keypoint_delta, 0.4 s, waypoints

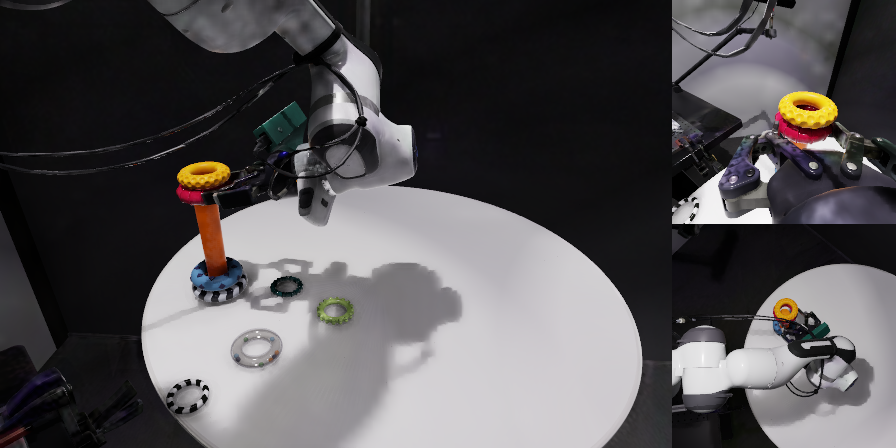R -208 320 710, -93 27 25, 26 0 97, 82. Camera 537, 0 48 88, 100 1 0

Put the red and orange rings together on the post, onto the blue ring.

R501592495503499511498499492
